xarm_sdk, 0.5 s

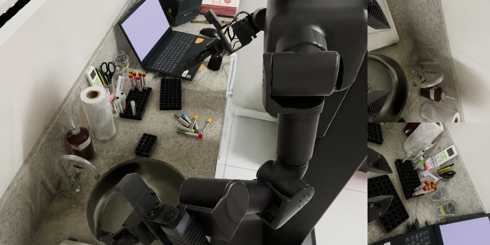R 316 -231 180, 78 16 -61, -9 -93 -36, 42. L 376 442 241, 76 -31 -58, -38 -92 -1, 103. Camera 145 741 932, 12 -66 -74, -98 -18 0
right.set_servo_cartesian([316.2, -231.5, 180.1, -149.7, -45.0, -28.3])
right.set_gripper_position(343)
left.set_servo_cartesian([375.6, 442.0, 240.8, -179.1, -54.6, -23.2])
left.set_gripper_position(850)

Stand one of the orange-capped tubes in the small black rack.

right.set_servo_cartesian([289.4, -197.4, 158.4, -145.9, -28.2, -43.1])
right.set_gripper_position(208)
